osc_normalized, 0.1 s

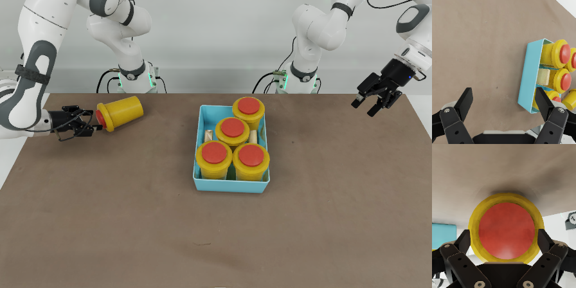R 382 -456 68, -51 70 -51, -81 -59 0, 87. L 494 427 245, 32 -50 -81, 12 -82 56, 88. Camera 1077 -23 868, -59 1 -81, 0 100 1

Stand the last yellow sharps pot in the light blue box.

[-0.003, 0.007, -0.003, 0.000, 0.000, 0.000, -1.00, 0.000, 0.000, 0.000, 0.000, 0.000, 0.000, -1.00]
